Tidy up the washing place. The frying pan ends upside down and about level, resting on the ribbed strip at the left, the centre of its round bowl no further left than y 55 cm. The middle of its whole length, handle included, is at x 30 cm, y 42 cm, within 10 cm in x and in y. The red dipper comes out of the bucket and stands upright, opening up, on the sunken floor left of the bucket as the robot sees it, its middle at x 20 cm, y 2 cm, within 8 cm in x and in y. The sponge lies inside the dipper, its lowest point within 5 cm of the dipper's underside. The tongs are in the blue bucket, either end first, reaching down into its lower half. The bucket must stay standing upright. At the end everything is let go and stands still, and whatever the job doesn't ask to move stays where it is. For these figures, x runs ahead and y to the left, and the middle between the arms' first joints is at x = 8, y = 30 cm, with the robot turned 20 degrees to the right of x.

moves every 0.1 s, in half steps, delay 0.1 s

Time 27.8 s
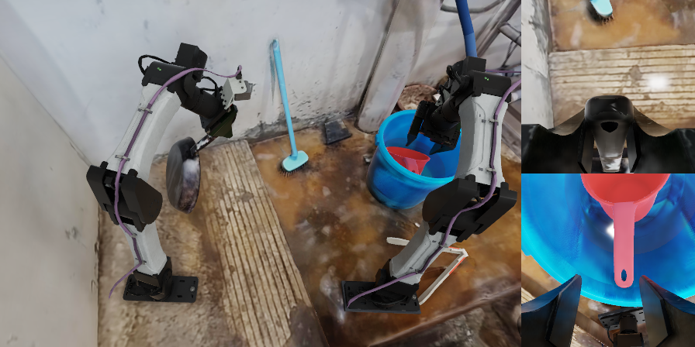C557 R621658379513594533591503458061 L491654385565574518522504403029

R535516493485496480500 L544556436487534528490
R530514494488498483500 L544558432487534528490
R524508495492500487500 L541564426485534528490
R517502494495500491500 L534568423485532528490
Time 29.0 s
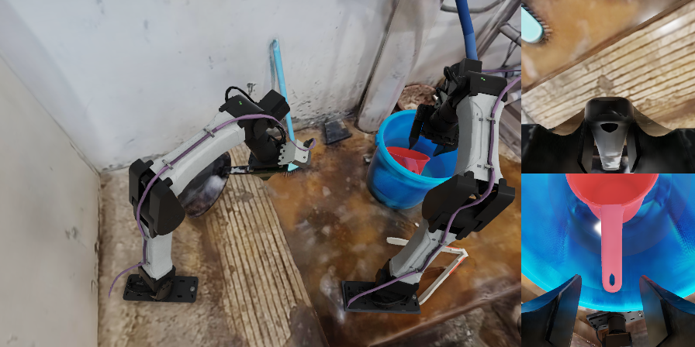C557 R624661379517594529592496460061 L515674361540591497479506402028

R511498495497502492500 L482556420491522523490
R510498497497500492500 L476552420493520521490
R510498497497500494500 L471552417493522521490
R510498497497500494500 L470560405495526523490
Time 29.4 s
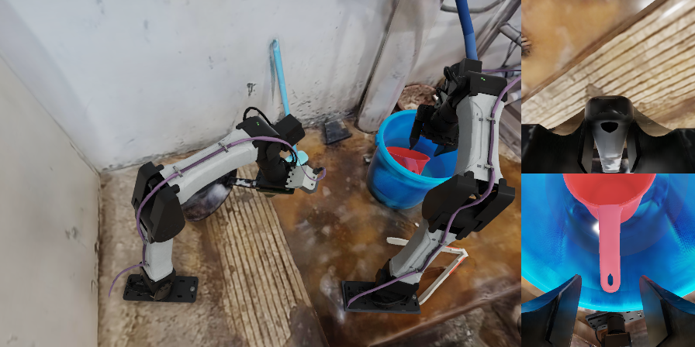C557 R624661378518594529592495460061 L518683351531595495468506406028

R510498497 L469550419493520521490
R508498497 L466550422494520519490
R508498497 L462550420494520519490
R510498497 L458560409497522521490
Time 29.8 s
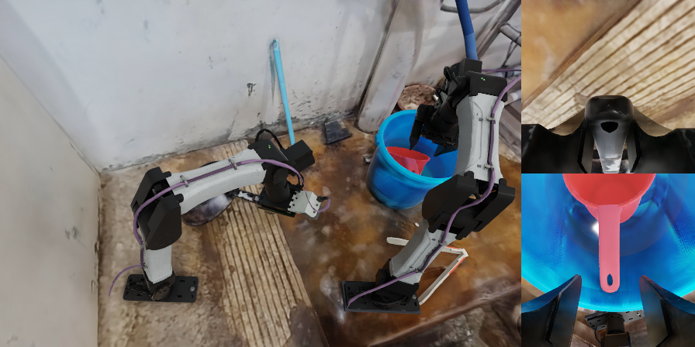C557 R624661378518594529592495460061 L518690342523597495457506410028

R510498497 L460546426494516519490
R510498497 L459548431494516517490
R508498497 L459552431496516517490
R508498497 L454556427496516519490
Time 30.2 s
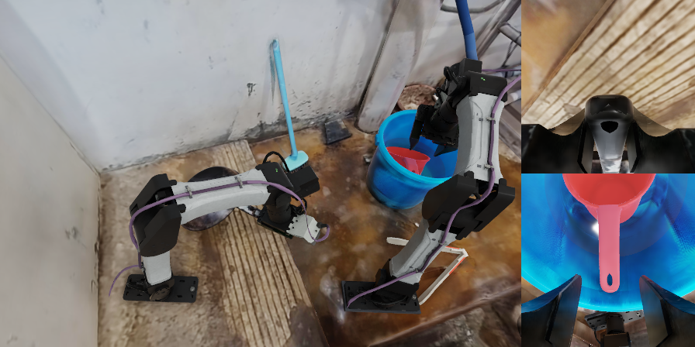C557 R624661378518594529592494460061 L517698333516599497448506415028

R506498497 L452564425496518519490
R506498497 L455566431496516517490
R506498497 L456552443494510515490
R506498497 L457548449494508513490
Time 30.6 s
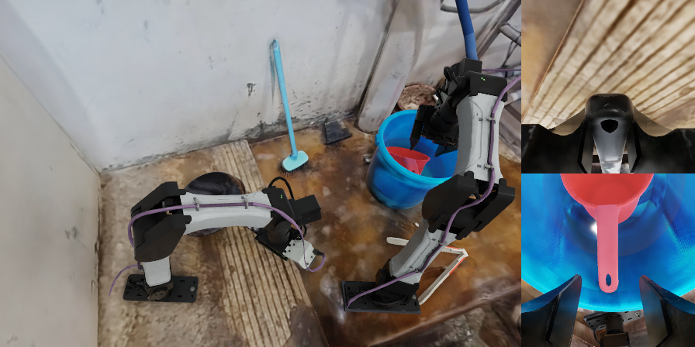C557 R625661378519594528592494460061 L515707325509600500439505421028

R506498497 L458546455493506511490
R504498498 L454552456492508513490
L455540461490506513490
L455536465490504513490
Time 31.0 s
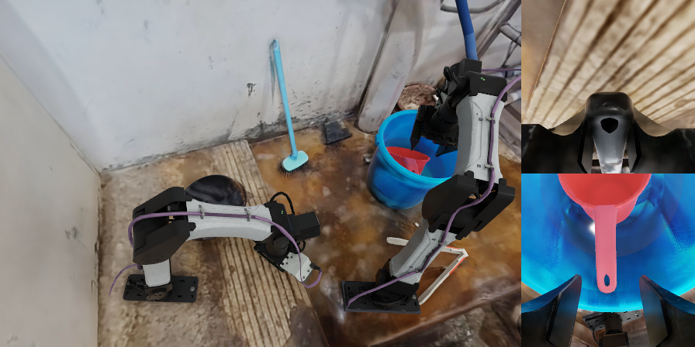C557 R625661378520594528591492460061 L514712322508600502436507423028

L455536465490504513490
L451540462490504515490
L451538462488504516490
L451538466488504516490
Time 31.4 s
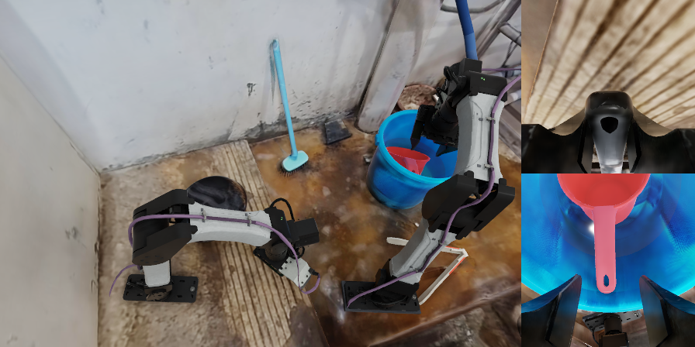C557 R625660378520594528591492460061 L514714320508600503435508424028

L451538466490502515490
L451540466490502517490
L452536468490502517490
L452532474488500518490
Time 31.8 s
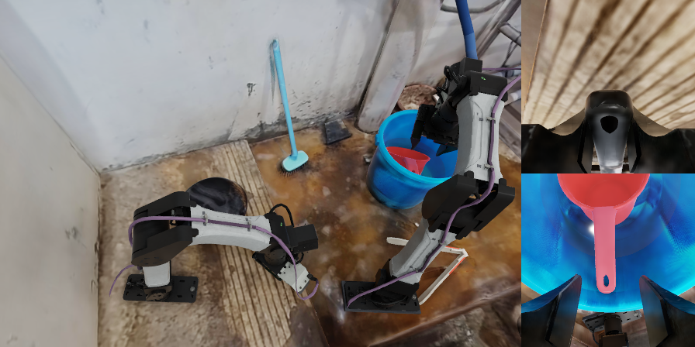C557 R625660378520594528591492460061 L514716318509600504434508426028

L449530478488500518490
L449530478488500518490
L449530478488500520490
L447530479488500520490
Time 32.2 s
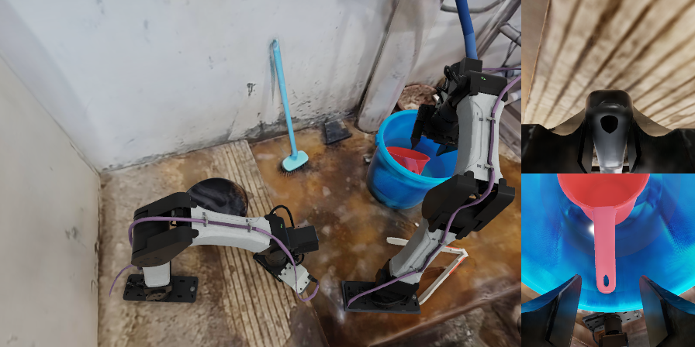C557 R625660378520594528591492460061 L514716318509600504434509426028

L447530479488500520490
L447530479488500520490
L447530479488500520490
L447530479488500520490
L449526480488500520490
L454520484490500517490
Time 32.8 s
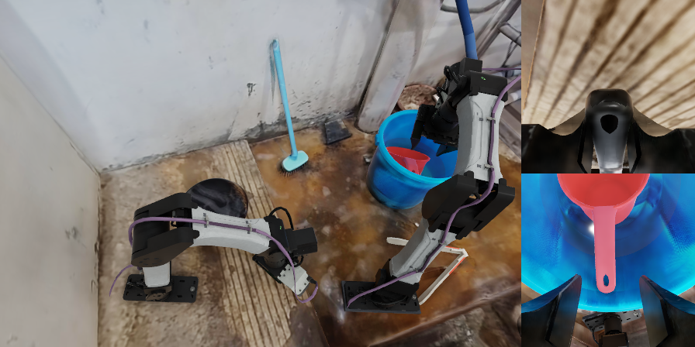C557 R625660378520594528591492460061 L513718317509600502433507426028

L458512489492498515490
L463508493494498515490
L463506493494498515490
L463506495496498515490
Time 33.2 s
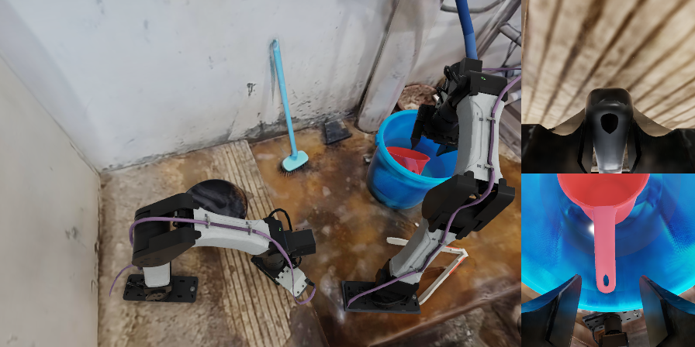C557 R625660378520594528591492460061 L513719316508600501432506426028

L463506495496498515490
L463506495496498515490
L463506495496498515490
L463506495496498515490
L465504494496498515490
L469502496496498513490
L473500495498498512490
L475500495497498510490
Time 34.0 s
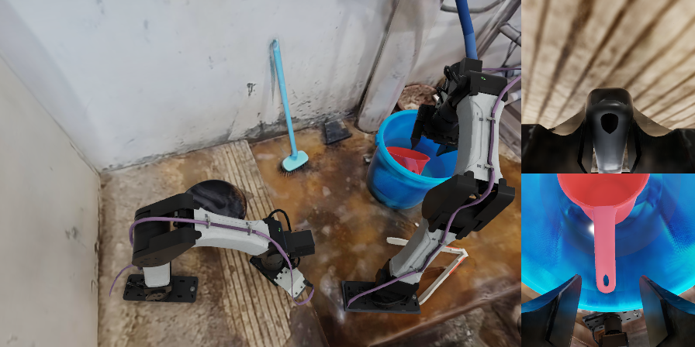C557 R625660378520594528591492460061 L511720315507600499432504427028

L475500497497496510490
L475500497497496510490
L475500497499498510530
L475500497499496510530
L477500497499498510525
L486500500499498506500
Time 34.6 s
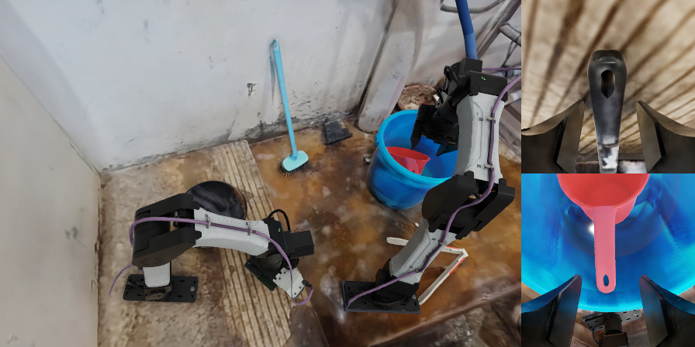C557 R625660378520594528591492460061 L510720315504600499433502426057

L488498502
L490498501
L490498501
R498522496489498507500 L474478499500500512500
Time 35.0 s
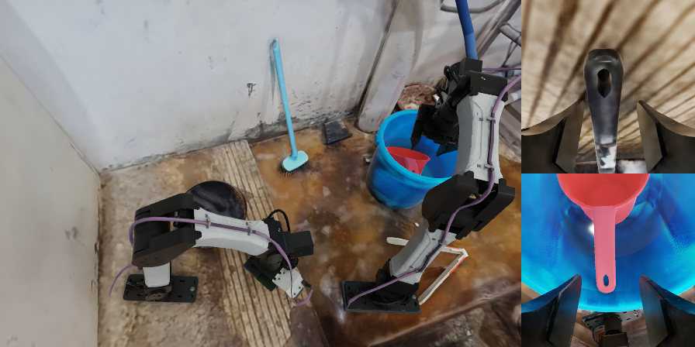C557 R625660378520594528591492460061 L509720314504600498433501426057

R495544493477498513500 L455458496499500520500
R499574508476496515500 L461410497498496516500
R505594522476498515500 L482362502501494506500
R504596516486498514500 L484336514501484494500
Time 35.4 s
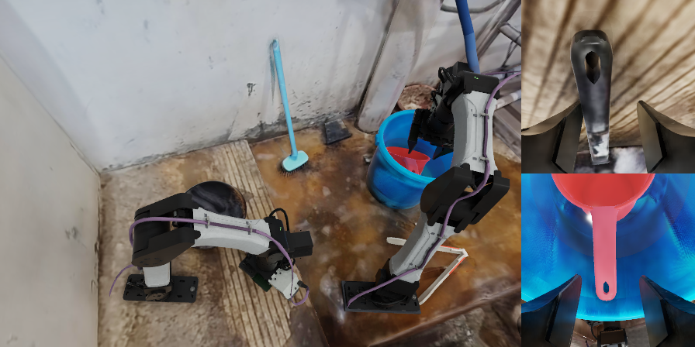C557 R626669380517597517592491462061 L505713314495600496433494426057

R499598508491500511500 L473332526502474486500
R496584501497500508500 L437356540502458484500
R495564507505500505500 L412378552500446484500
R495538509509500505500 L391396558500436482500
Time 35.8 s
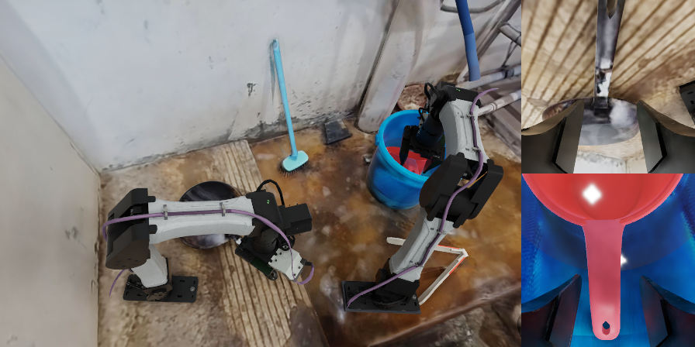C557 R626685377513599505592490463061 L500691320505600497448501415057

R495522507511500505500 L383404561499432480500
R495504509513500504500 L381412562499432478500
R495496507511500505500 L380418558497432478500
R495490507510500503460 L385418559497432476500
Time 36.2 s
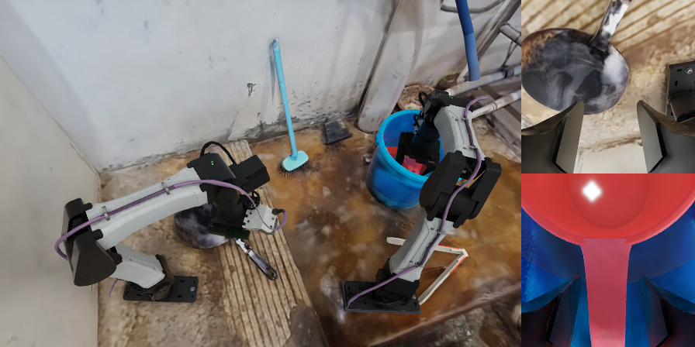C557 R626689377512599505592490463061 L480679332516599501487503401057

R497488504510500503460 L391414562501434474500
R497488504510500503460 L405414563507442473500
R496488502510500503471 L413420560509450477500
R497488504510500503471 L439436544512466482500
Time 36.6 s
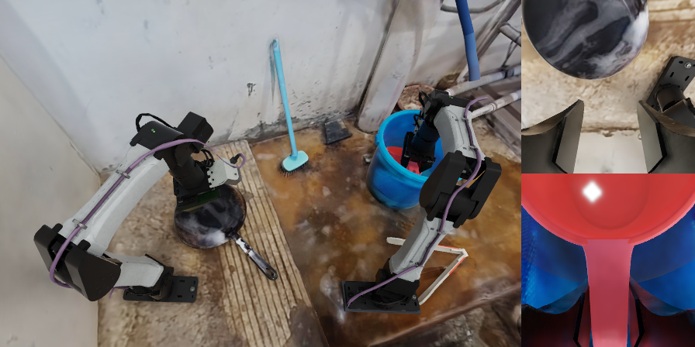C557 R626689377512599505592490463030 L462668343525596510531502405057

R497488504510500503471 L458452534511480489500
R497488504510500503490 L482472518507494493500
R497488504510500503490 L496482513506502497500
R497488504510500503490 L499482510508504497500
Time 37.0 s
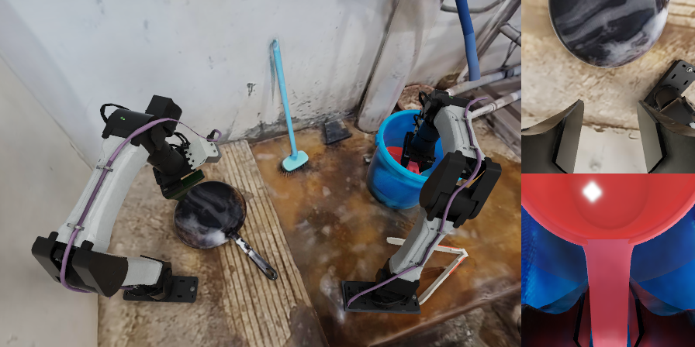C557 R626689377512599505592490463030 L456664346527595513542501409057

R497488504510500503490 L501482510510506497500
R497488504508500503490 L502482512510506499500
R496490502506500501490 L502482512510506499500
R498494502 L500482512510506499500
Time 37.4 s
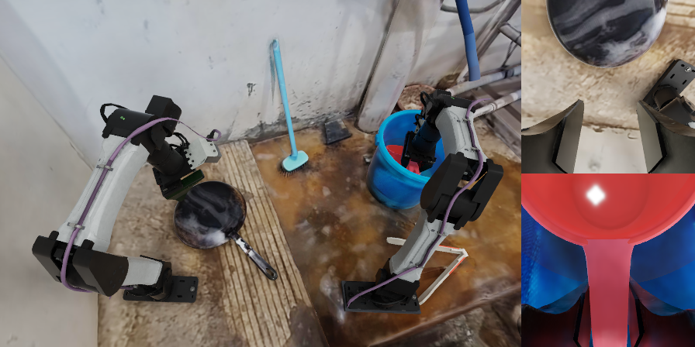C557 R625688378511599508592493462030 L456664346527595513541500409057

R498496502 L500482512510506499500
L500482512510506499500
R498496502 L500482512510504499500
R498496502 L500482512510504499500
R498496502 L499484510508504499500
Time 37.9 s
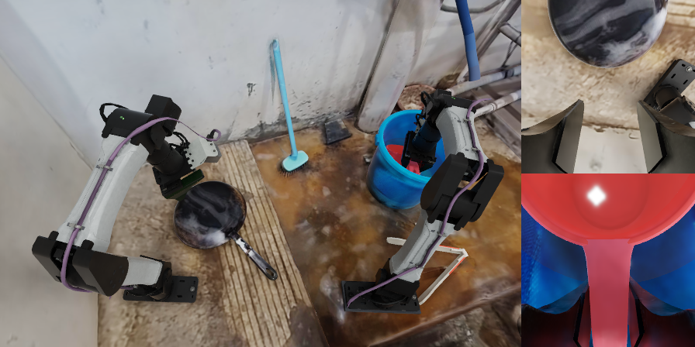C557 R625688378511599508592493462030 L456664346528595514541502409057

L499488508508504499500
L499488508508504499500
L499488508506502499500
L499488508506502499500
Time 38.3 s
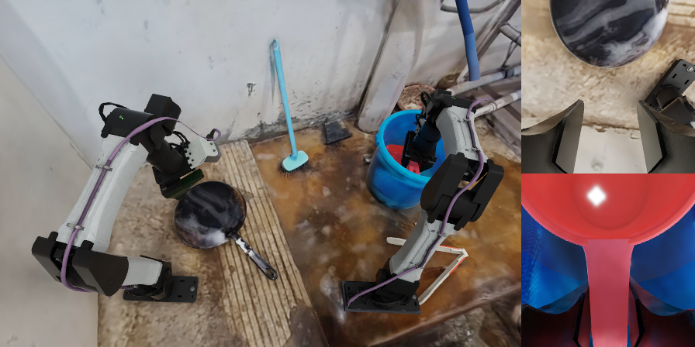C557 R625688378511599509592493462030 L456663347528595514540502408057

L501488508506502499500
L499490508506502499500
L499490508506502499500
L499490508506502499500
L499490508506502499500
L499490508506502499500
L501490508506502499500
L501494506
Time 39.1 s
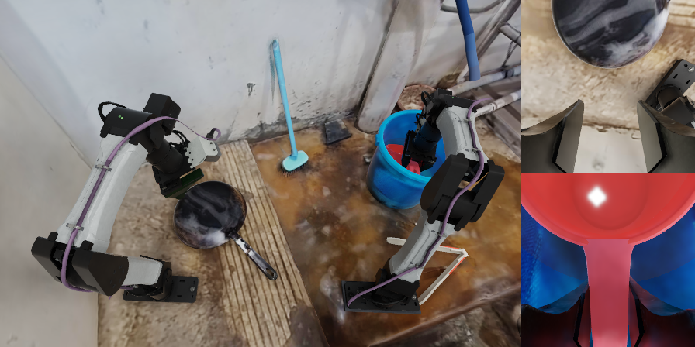C557 R625687378511599509592493462030 L456663347528595515540503408057

L501496504
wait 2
R499490492498500500490
R496480484494500503490
R496450482496500501490
R494422485500500500490
R497400490510498497490
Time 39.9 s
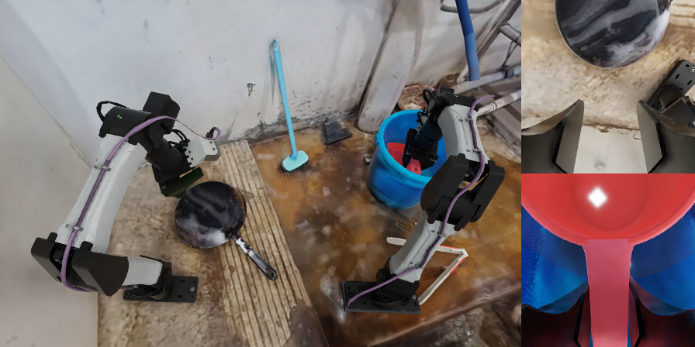C557 R625682378511599511592494462031 L456662347528595516539504408057

R499390494517498494490
R496374486533496490490
R493360481546496484490
R483352462556490483490
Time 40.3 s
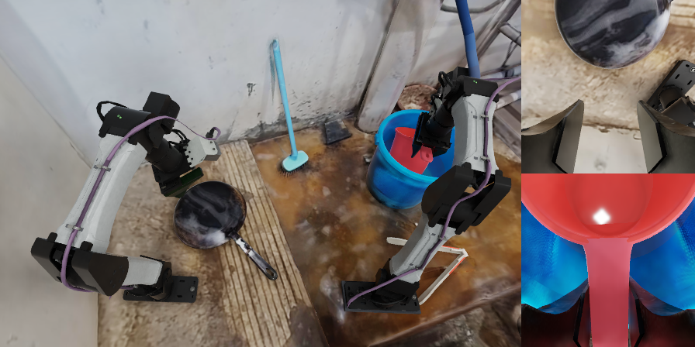C557 R625663377515595527592496462031 L456662347528595516539504408057

R476350455564486480490
R459380447558476484490
R445408449551470487490
R429442451543460490490
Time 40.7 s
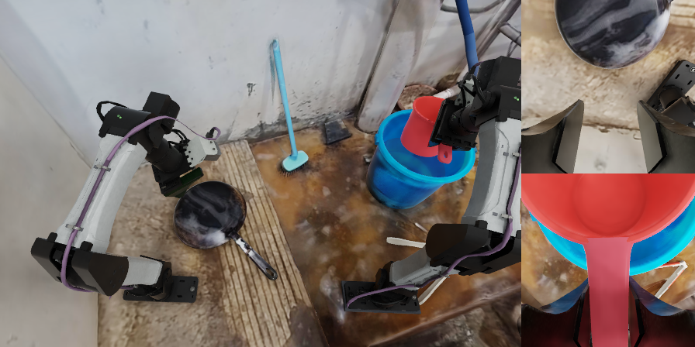C557 R618638364520578559595500468031 L456662347528595516539504408057

R413460451537450491490
R399482449531442492490
R393494449529440492490
R398522457521442493490
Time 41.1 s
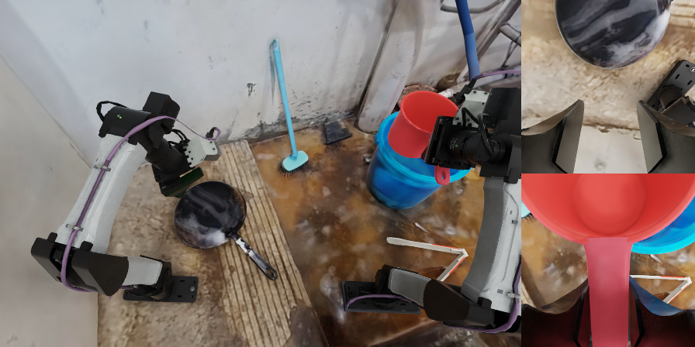C557 R602634350505565575600501493030 L456662347528595516539504408057

R407542464515446494490
R423570478507452493490
R434588486503456494490
R451610498499466494490
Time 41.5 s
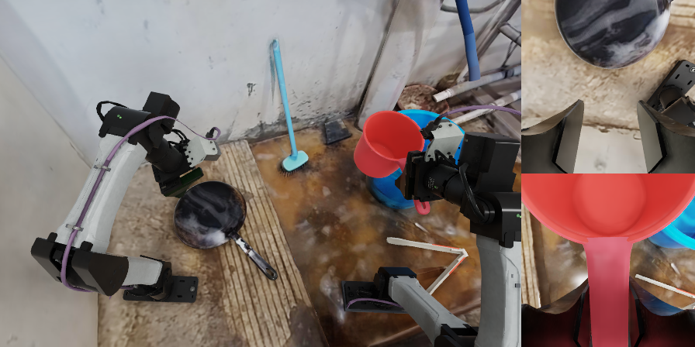C557 R588645338484563576598499522030 L456662347528595516539504408057

R465620507497476494490
R476632515497484494490
R480634521501488494490
R489636524505496493490
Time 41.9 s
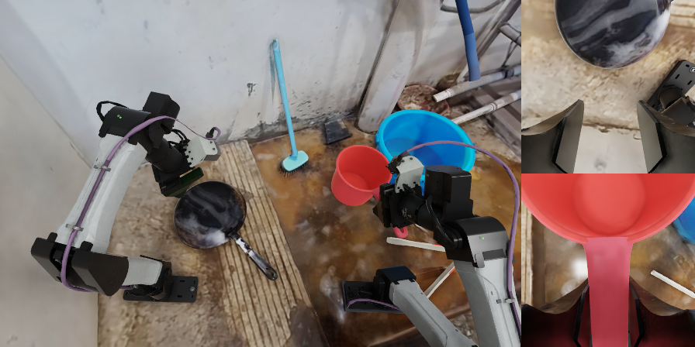C557 R583670333476569568594500534030 L456662347528595516539504408057

R494634529507500493490
R498632529509506493490
R500630528507508495490
R499610526508508497490
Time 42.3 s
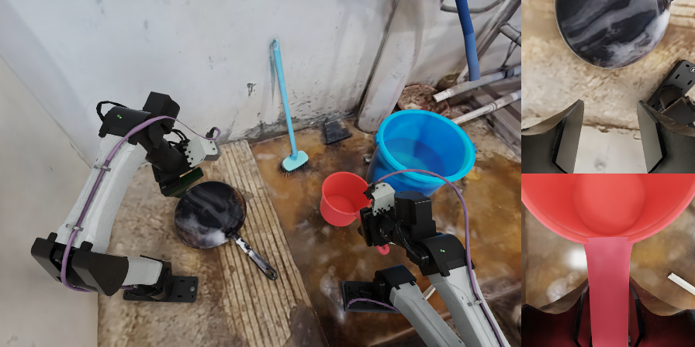C557 R581696332475573564592498539030 L456662347528595516539504408057

R501590524508508499490
R501560526510508499490
R501542524510506499490
R503526522508508499490
